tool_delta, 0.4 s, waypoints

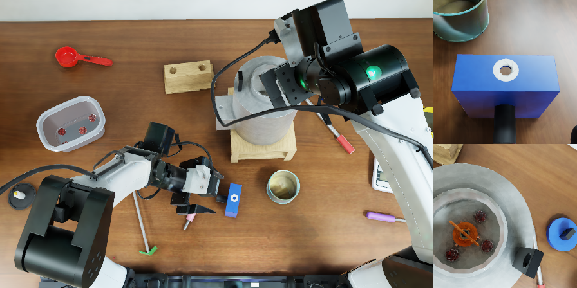R 135 568 349, -10 82 56, 87 -20 44, 94. L -14 831 182, 80 59 -16, -17 -3 -98, 84. Camera 898, -1 94 35, 100 1 0

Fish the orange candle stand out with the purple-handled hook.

R496497510500496500501 L503501498501500501501
